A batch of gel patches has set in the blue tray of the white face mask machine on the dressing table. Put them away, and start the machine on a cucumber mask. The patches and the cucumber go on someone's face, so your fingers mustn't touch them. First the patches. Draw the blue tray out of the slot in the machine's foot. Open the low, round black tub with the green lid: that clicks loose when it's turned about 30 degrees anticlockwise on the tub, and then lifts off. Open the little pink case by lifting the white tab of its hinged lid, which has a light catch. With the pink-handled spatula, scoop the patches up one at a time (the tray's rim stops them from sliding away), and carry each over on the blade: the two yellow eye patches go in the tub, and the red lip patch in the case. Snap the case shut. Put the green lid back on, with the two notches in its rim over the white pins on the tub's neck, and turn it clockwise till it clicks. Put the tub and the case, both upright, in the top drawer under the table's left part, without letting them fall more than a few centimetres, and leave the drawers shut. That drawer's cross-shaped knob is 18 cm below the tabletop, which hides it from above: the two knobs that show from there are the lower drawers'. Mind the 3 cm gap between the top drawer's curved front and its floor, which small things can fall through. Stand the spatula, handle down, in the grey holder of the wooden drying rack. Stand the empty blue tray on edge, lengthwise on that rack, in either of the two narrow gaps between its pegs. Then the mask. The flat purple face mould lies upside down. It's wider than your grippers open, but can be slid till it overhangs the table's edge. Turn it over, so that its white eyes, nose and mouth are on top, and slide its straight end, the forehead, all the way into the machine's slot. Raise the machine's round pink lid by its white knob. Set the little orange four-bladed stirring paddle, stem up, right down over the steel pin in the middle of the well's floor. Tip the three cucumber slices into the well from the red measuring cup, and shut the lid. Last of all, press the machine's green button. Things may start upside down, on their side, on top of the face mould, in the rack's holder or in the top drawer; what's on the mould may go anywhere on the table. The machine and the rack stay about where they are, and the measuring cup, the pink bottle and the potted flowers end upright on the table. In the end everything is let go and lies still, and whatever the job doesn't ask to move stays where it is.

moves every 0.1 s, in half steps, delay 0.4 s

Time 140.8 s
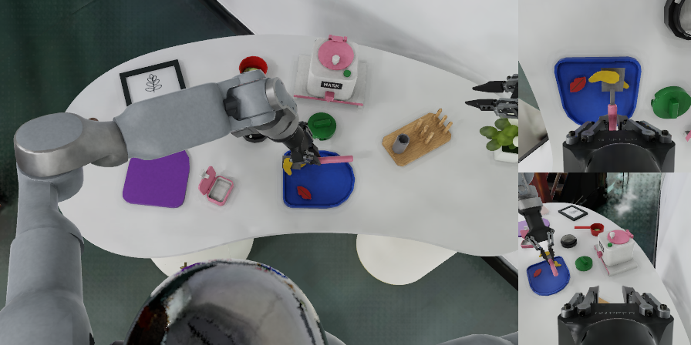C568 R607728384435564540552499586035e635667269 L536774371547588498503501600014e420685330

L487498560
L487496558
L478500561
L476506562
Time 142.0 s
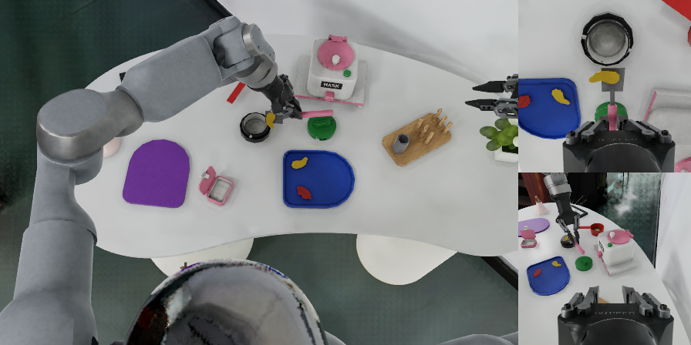C568 R607728384435564540552499586035e635667269 L526773398549587497504501600014e429679333

L488486500498498466490
L486484504498498470490
L484488502498498472490
L492494503500498484490
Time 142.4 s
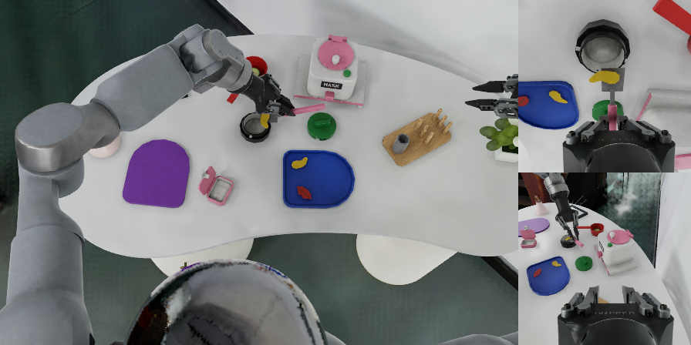C568 R607728384435564540552499586035e635667269 L523772399567575497504500600014e420685330

L494502503
hold
hold
L508488501501500508490
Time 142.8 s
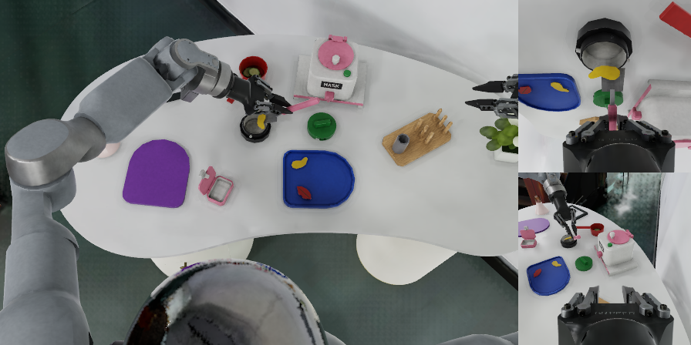C568 R607728384435564540552499586035e635667269 L521768399580559497504500600014e416690327

L516476500500500516490
L541464487502502514490
L557466475501502510490
L545482470499504504490
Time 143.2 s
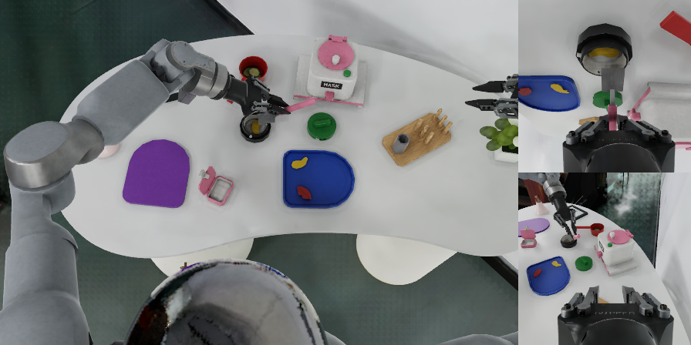C568 R607728384435564540552499586035e635667269 L520769399580560497503501600014e415690326

L544492464501504504490
L543502460501500508490
L552500449501502506490
L552504445501502504490
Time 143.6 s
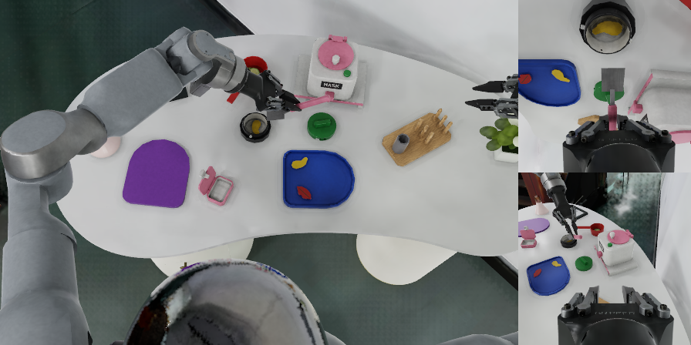C568 R607728384435564540552499586035e635667269 L528763397575566497503501600014e416686328

L548516446499502506490
L545520444499502506490
L545526444499502506490
L538530449
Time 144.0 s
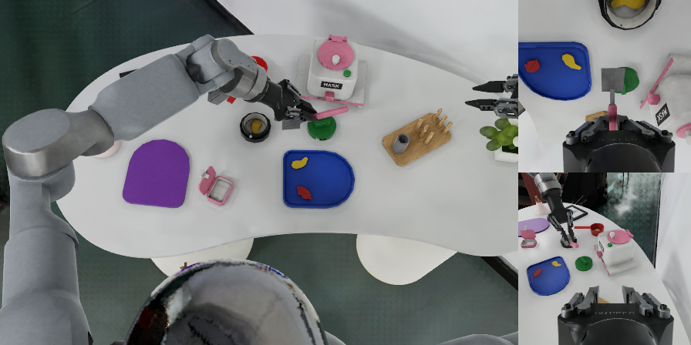C568 R607728384435564540552499586035e635667269 L536763390572569498502500600014e417685329

L532532454499502504490
L522524467
L515522478501500504490
L508526485
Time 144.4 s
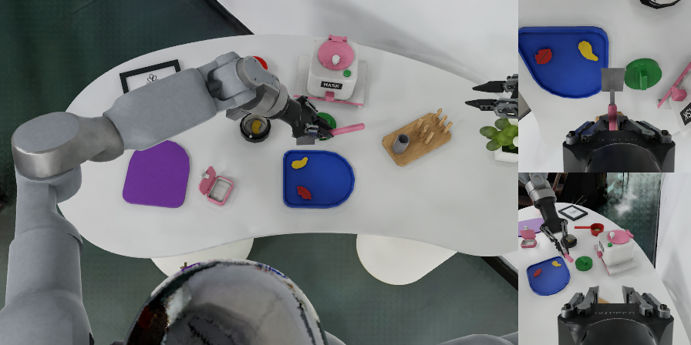C568 R607728384435564540552499586035e635667269 L545766381569572498502500600014e419687329

L506526483499502504490
L504524487
L505518493501500504490
L501516494
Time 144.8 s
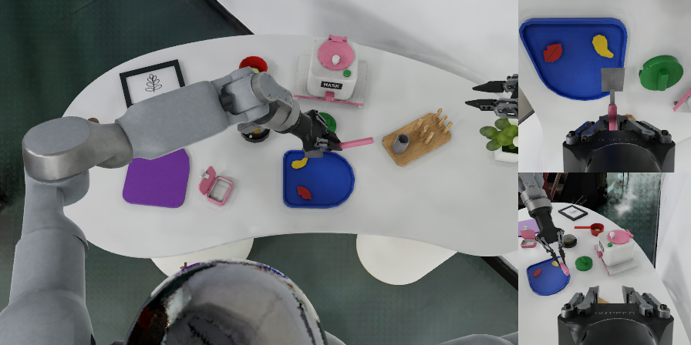C568 R607728384435564540552499586035e635667269 L549771376567574498502500600014e422689329

L503514492
L503516492
L505516491
L503512494500500502490
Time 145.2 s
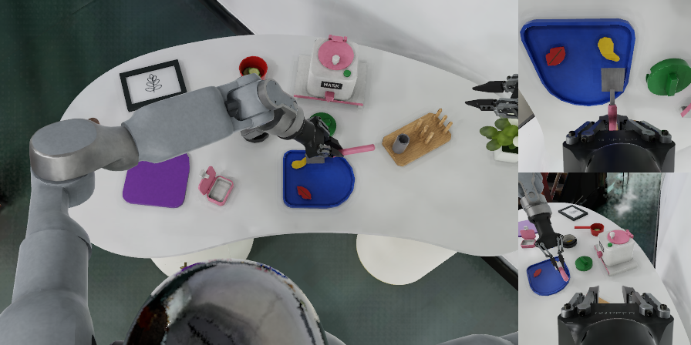C568 R607728384435564540552499586035e635667269 L550774374566575498503500600014e424690329

L500508498
L500506498
L500504498
L500504498
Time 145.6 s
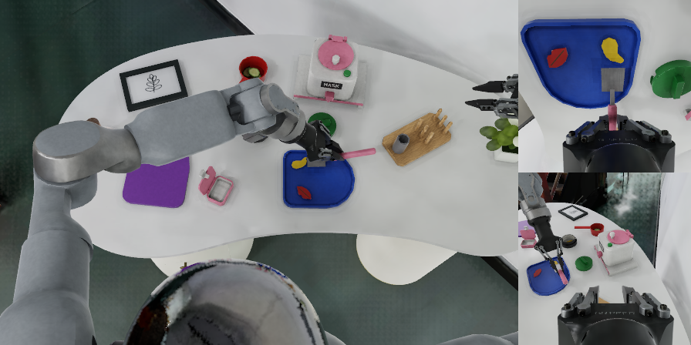C568 R607728384435564540552499586035e635667269 L551777373565576498503501600014e424691329

L500504498
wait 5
L502504500
L504508498
L504510498
L502510498
L500508500
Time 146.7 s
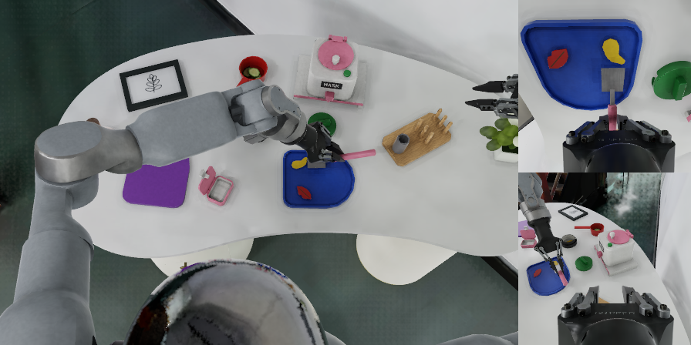C568 R607728384435564540552499586035e635667269 L551777372565576498503500600014e425691329

L500508500
L502506502
L502506500
L500508500
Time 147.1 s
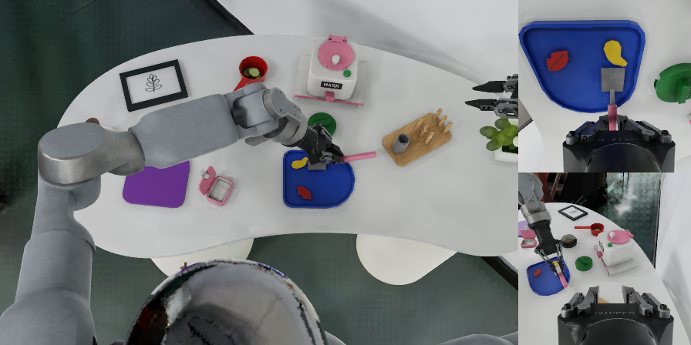C568 R607728384435564540552499586035e635667269 L551779372565576498503501600014e426692329

L500508500
L500500500
L500500500
hold
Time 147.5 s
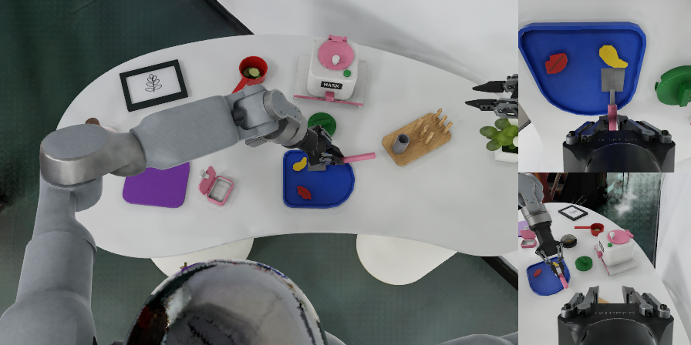C568 R607728384435564540552499586035e635667269 L551781372565576498503500600014e426693328

hold
L486498500499500496490
L470496500499500494490
L458496499499500492490
L462494499499500492490
L469496496499502494490
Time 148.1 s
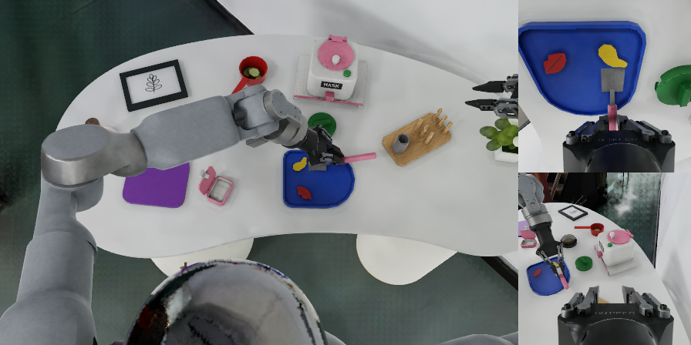C568 R607728384435564540552499586035e635667269 L552781372565576498503500600014e426693328

L473498497
L475498497
L477498497
L478498499
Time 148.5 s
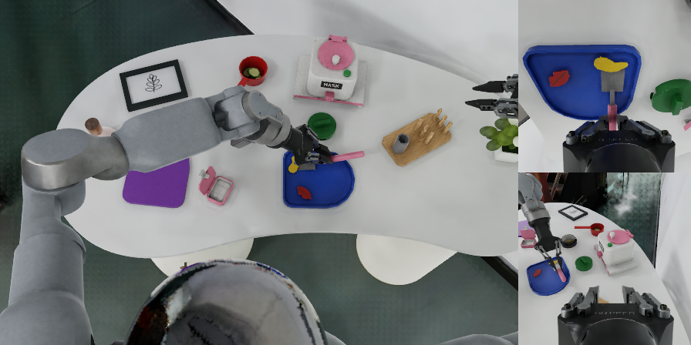C568 R607728384435564540552499586035e635667269 L544780373569573498503500600014e419693326

L478498499
L484498500
L494498499
hold
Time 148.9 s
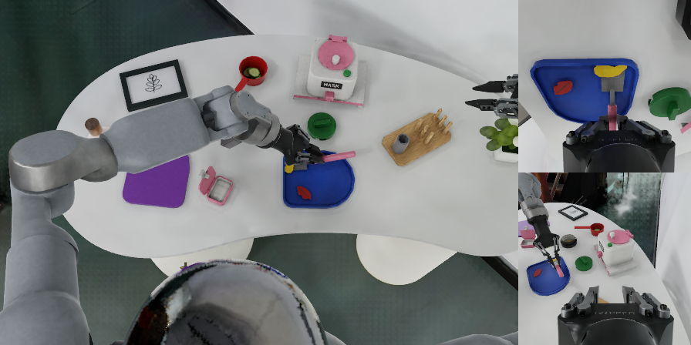C568 R607728384435564540552499586035e635667269 L540780372569572497503500600014e415693325

L500486500
L500476500
L502476502501500508490
L502482502500500518490
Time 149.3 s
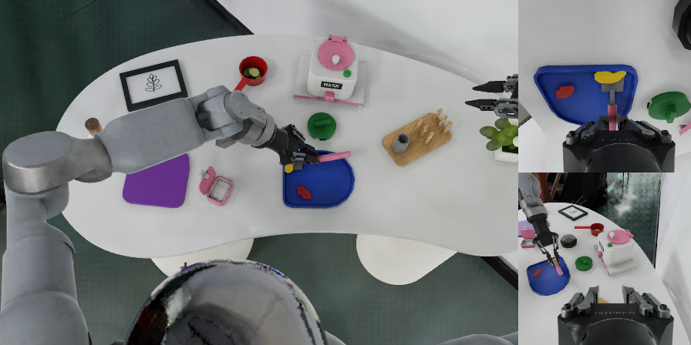C568 R607728384435564540552499586035e635667269 L537780372569572497503501600014e413692325

L508484501501500526490
L510488499502500530490
L508492499502502516490
L506494499
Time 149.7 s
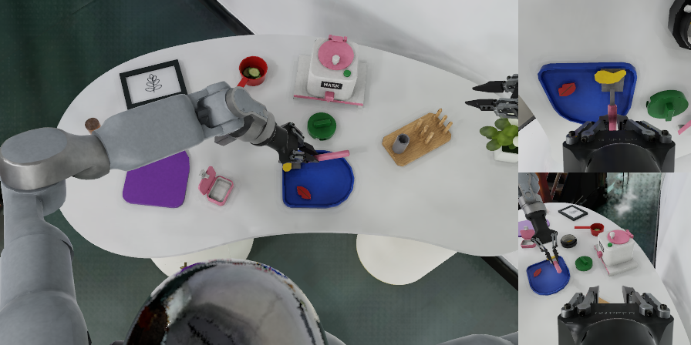C568 R607728384435564540552499586035e635667269 L536778373565576497503501600014e413690326

L494502503
hold
hold
hold
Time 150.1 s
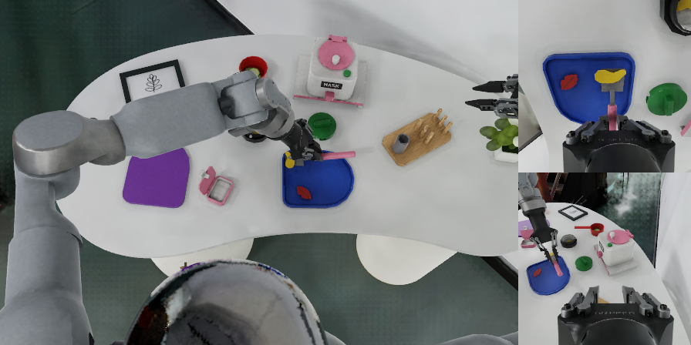C568 R607728384435564540552499586035e635667269 L538776372554584497504501600014e419685330

L489490526
L480478551
L477476575
L481480577
L488492552
L480496553
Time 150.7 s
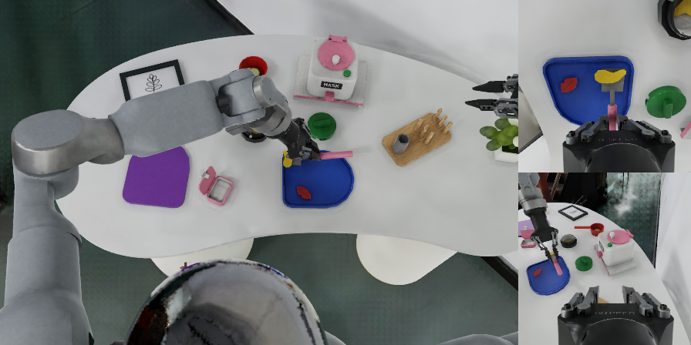C568 R607728384435564540552499586035e635667269 L536775374554584496504501600014e419684330

L477498559
L480498551500498500490
L467506542
L456514532
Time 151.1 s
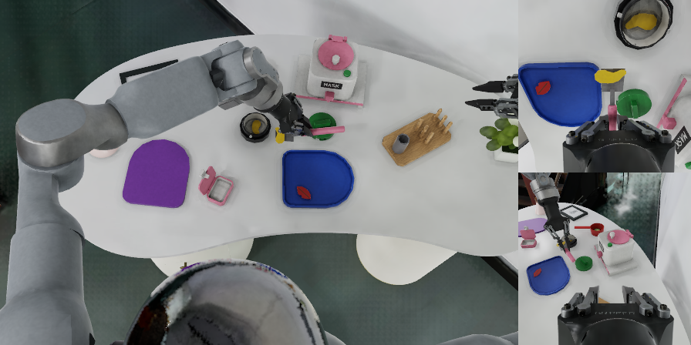C568 R607728384435564540552499586035e635667269 L532772386554584497504501600014e422680332

L463508525499500490490
L479500511497500478490
L488494502498498470490
L492490501498498466490
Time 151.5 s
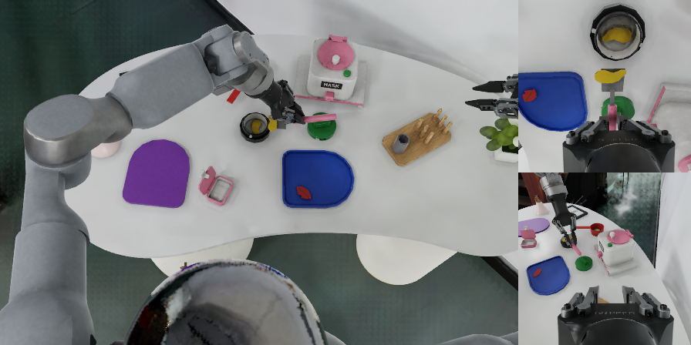C568 R607728384435564540552499586035e635667269 L527772395554584497504501600014e424680332

L490488501498498466490
L490486501498498466490
L488484503498498468490
L486486504498498472490
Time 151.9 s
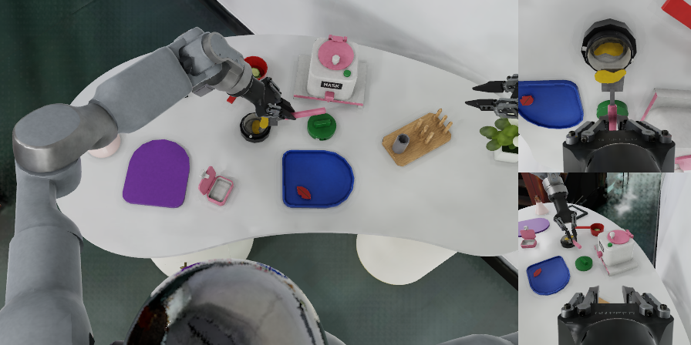C568 R607728384435564540552499586035e635667269 L523772397567574496505501600014e419685330

L493492505500498484490
L495500505
L502496502
L504496499
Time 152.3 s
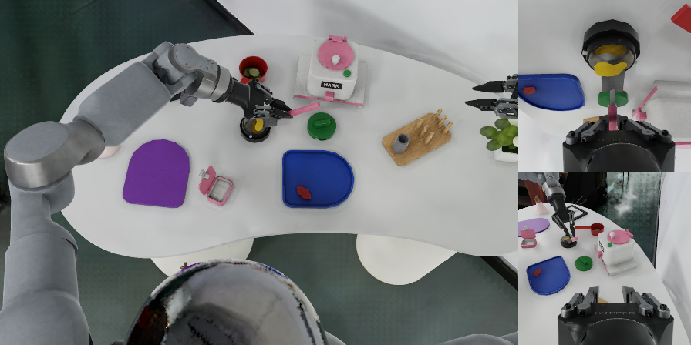C568 R607728384435564540552499586035e635667269 L521768397583556495505501600014e415691326

L510486501499500506490
L516476502500500514490
L539460487502502514490
L556462467501500510490
